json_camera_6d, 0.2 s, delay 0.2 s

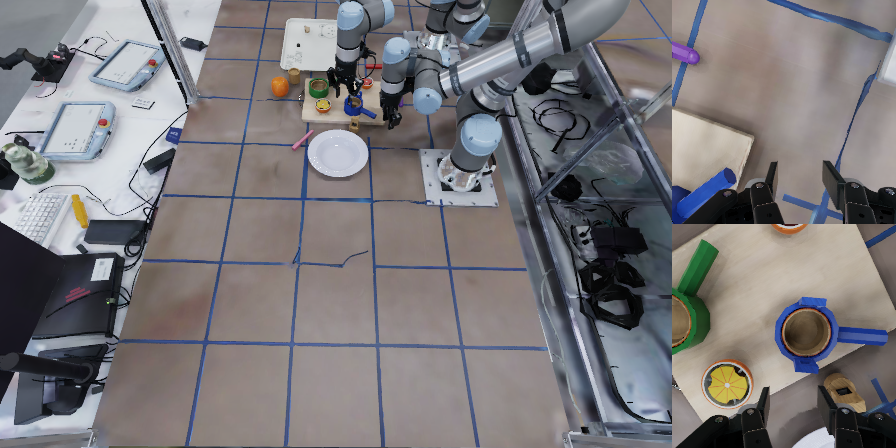R 30 -474 1271, -3 48 88, 86 45 -22, 44. L 195 -377 1264, 6 43 90, 32 84 -43, 42. Camera 1000, 3 -48 -88
{"right": {"position": [0.030, -0.474, 1.271], "rotation": [0.502, -0.752, 0.427, 0.864, 0.455, -0.216], "gripper": 0.044}, "left": {"position": [0.195, -0.377, 1.264], "rotation": [0.944, -0.317, 0.088, 0.323, 0.843, -0.430], "gripper": 0.042}}

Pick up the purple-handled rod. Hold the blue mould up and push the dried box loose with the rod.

{"right": {"position": [0.061, -0.482, 1.277], "rotation": [-0.053, -0.879, 0.475, 0.998, -0.032, 0.052], "gripper": 0.044}, "left": {"position": [0.245, -0.482, 1.330], "rotation": [0.490, -0.857, 0.157, 0.865, 0.457, -0.206], "gripper": 0.042}}
